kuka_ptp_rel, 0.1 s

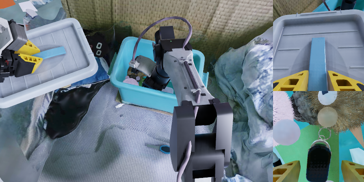R joints 16 140 119 -61 -10 -54, 478 0 34, 8 21 -97, 94 -33 0, 51. L joints 38 111 109 -85 57 95, 379 292 262, 54 -64 -55, -80 -58 -12, 22. Camera 110 -15 704, 45 9 -89, 20 -98 0

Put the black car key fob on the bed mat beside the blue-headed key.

R: PTP_REL {A1 -0.03, A2 0.08, A3 -0.54, A4 0.72, A5 0.00, A6 -0.03}
R: GRIP(49.5)
L: GRIP(11.4)
